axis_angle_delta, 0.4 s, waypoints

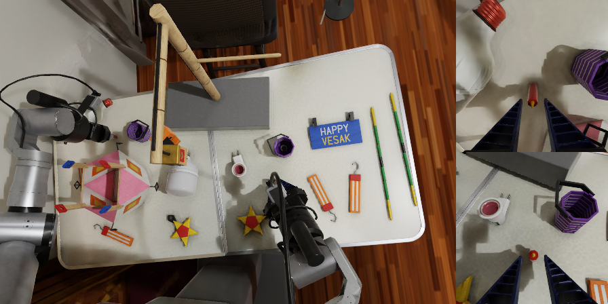R 283 -186 56, 62 35 -71, 50 -86 2, 34. L 449 385 70, 10 5 -99, -26 -96 -7, 34. Camera 284 -201 903, 11 19 -98, 0 -98 -19

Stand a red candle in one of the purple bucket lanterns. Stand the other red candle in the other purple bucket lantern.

right position: 0.3 0.2 -0.4; rotation: -0.10 -0.99 -0.02 0.2; gripper: 2.8
left position: 0.1 0.0 -0.5; rotation: -0.33 0.04 0.94 0.1; gripper: 2.8
